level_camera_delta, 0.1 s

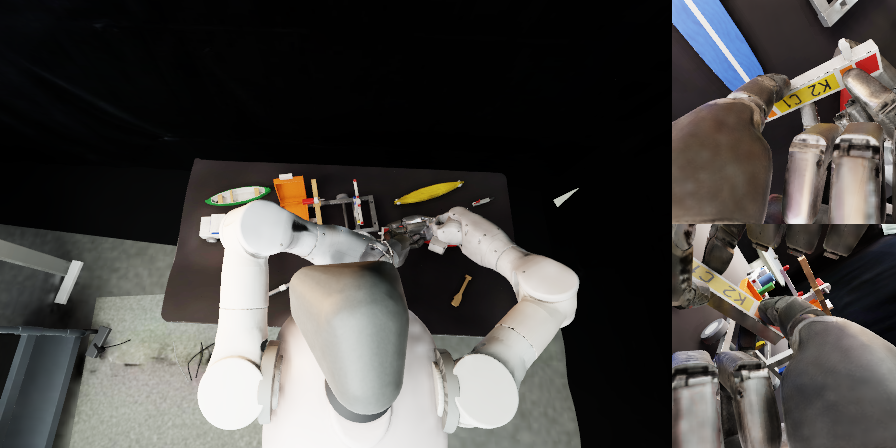R 158 1027 334, -93 -8 -36, 18 -95 -26, 9, tips -39 -88 190, -36 -106 193, -20 -80 98, 0 -81 92, 18 -88 81. L 159 1040 290, -19 84 51, 97 8 23, 19, tips -40 82 189, -39 116 195, -16 79 100, 3 80 94, 21 85 83. Camera 1156, 0 94 34, 100 0 0

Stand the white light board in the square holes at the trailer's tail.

R500500500500500500491 L500500500500500500488t500500500i500500500
